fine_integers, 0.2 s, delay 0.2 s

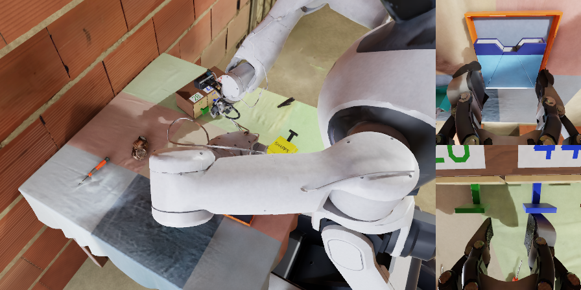R 483 -149 27, 40 -10 -91, -27 -96 -1, 45. L 247 151 46, 0 -1 -100, -100 -6 0, 68. Camera 69 600 969, 29 -52 -80, -87 -48 0
48328,-14865,2707,29954,-4173,6550,4508,24714,15069,4629,22784,-21551,50,6766

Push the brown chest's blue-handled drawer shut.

47670,-14749,5565,29916,-4135,6619,4594,24711,15049,4639,22780,-21547,59,2706
